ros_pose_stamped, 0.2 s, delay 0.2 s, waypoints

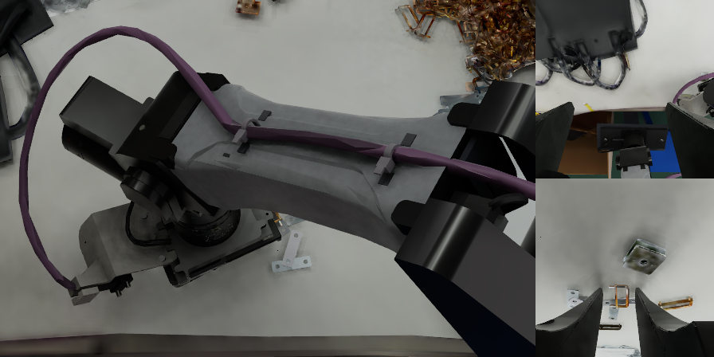R 205 27 13, -1 -1 -100, 91 42 -1, 30. L 270 305 306, 44 0 -90, 2 -100 1, 87. Camera 0 -2 703, 35 2 -94, 0 -100 -2
right_pose: {position: {x: 0.2054, y: 0.0267, z: 0.0128}, orientation: {x: -0.539, y: -0.842, z: 0.004, w: 0.001}}
right_gripper: {position: 0.0301}
left_pose: {position: {x: 0.2700, y: 0.3049, z: 0.3064}, orientation: {x: 0.974, y: 0.013, z: 0.227, w: 0.003}}
left_gripper: {position: 0.0870}

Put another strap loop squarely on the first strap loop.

right_pose: {position: {x: 0.2081, y: 0.0247, z: 0.0116}, orientation: {x: -0.538, y: -0.843, z: 0.006, w: 0.001}}
right_gripper: {position: 0.0000}
left_pose: {position: {x: 0.2701, y: 0.3050, z: 0.3066}, orientation: {x: 0.974, y: 0.012, z: 0.228, w: 0.002}}
